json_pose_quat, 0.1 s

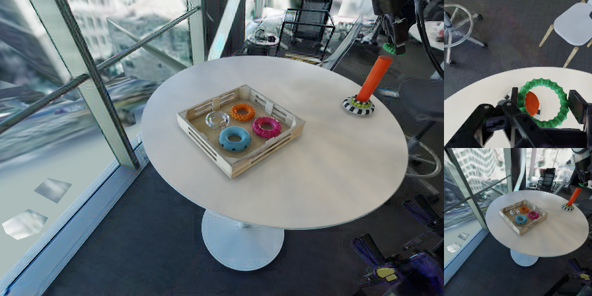R 608 -237 233, -39 -41 -82, -73 68 1, 63. Camera 290 524 479, 60 -34 -73, -48 -88 1
{"arm": {"position": [0.608, -0.237, 0.233], "rotation": [0.276, 0.383, -0.874, 0.115], "gripper": 0.063}}

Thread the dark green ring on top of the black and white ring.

{"arm": {"position": [0.621, -0.252, 0.229], "rotation": [0.280, 0.382, -0.872, 0.121], "gripper": 0.043}}
